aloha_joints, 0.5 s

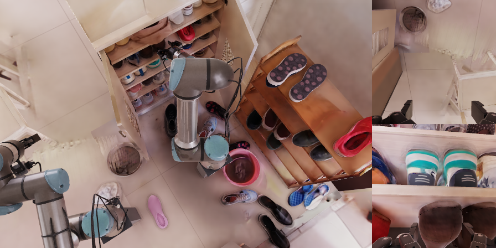R joints 57 -62 129 -211 -59 -21, 647 -397 696, 86 7 -50, -8 100 0, 68. L joints 71 -125 111 -103 -82 -15, 379 356 986, 47 -1 -88, 2 100 0, 87. Camera -148 -45 1979, 25 -16 -95, -53 -85 0
[1.242, -2.187, 1.944, -1.794, -1.429, -0.268, 0.99, 1.001, -1.084, 2.256, -3.680, -1.024, -0.361, 0.77]

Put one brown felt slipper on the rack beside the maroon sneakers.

[1.242, -2.187, 1.944, -1.794, -1.429, -0.268, 0.99, 1.037, -1.010, 2.173, -3.691, -1.057, -0.336, 1.00]
